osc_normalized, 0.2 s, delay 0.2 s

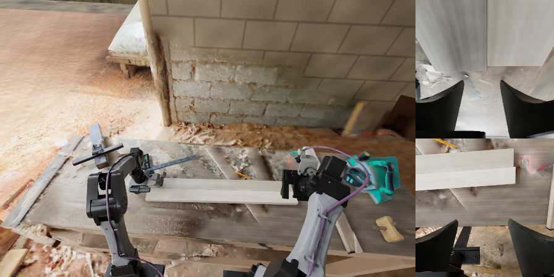R 279 -359 250, 56 0 -83, 0 -100 0, 86. L 362 330 17, 1 -8 -100, -100 -4 0, 61. Camera -48 -34 894, 67 3 -75, 7 -100 3

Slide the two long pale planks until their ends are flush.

[0.000, 0.000, 0.000, 0.000, 0.000, 0.000, -1.00, 0.006, -0.064, -0.002, 0.000, 0.000, 0.000, -0.39]
